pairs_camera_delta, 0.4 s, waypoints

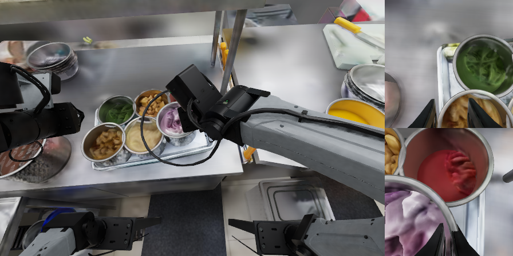R 5 -43 480, -17 -14 98, 96 -26 12, 9. L -305 -30 409, -11 -21 97, 98 -17 8, 32. Camera 551, -1 -47 -88

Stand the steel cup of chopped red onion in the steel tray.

R: position x=+6 y=+21 z=+36 rotation rx=+0.8 ry=+0.4 rz=+0.6 grip=-9 | L: position x=+1 y=+0 z=+0 rotation rx=+0.4 ry=+0.6 rz=+0.2 grip=+1
